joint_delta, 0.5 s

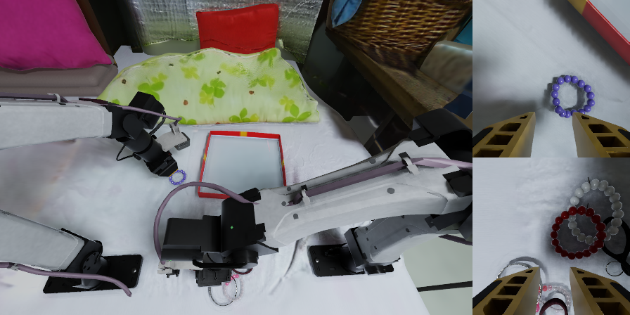R joints 89 98 62 -38 -1 -2, -1 49 49, -1 28 -96, 100 4 -1, 27. L joints -22 86 51 -39 8 29, 273 175 57, 20 -22 -95, -79 -61 -2, 33. Camera -86 4 542, 62 -6 -78, -6 -100 4

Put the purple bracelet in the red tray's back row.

R500500500500500500499 L487585490572496484499
